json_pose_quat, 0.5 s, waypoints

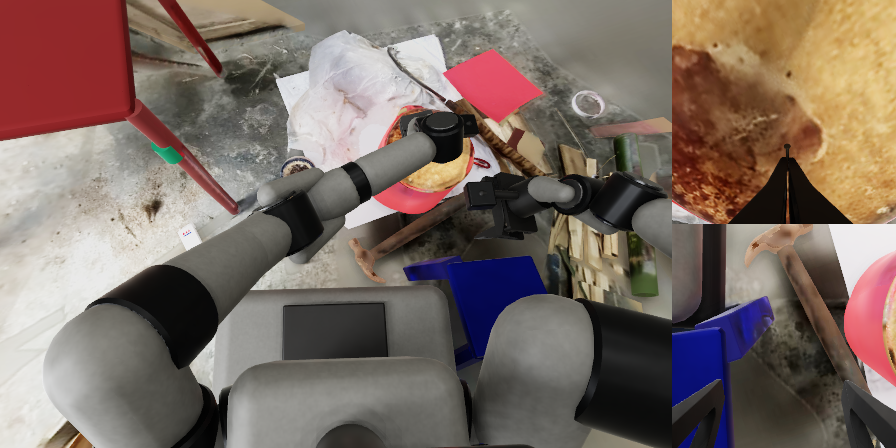R 298 -272 282, -1 40 -92, 100 3 1, 66. L 485 -192 205, 19 -14 -97, -97 -18 -16, 1. Camera 70 17 937, 32 -3 -95, -2 -100 3
{"right": {"position": [0.298, -0.272, 0.282], "rotation": [0.145, -0.680, -0.704, -0.145], "gripper": 0.066}, "left": {"position": [0.485, -0.192, 0.205], "rotation": [0.007, -0.761, 0.639, -0.116], "gripper": 0.001}}

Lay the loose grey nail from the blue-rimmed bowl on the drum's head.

{"right": {"position": [0.297, -0.273, 0.282], "gripper": 0.065}, "left": {"position": [0.486, -0.197, 0.205], "rotation": [0.006, -0.756, 0.643, -0.122], "gripper": 0.000}}
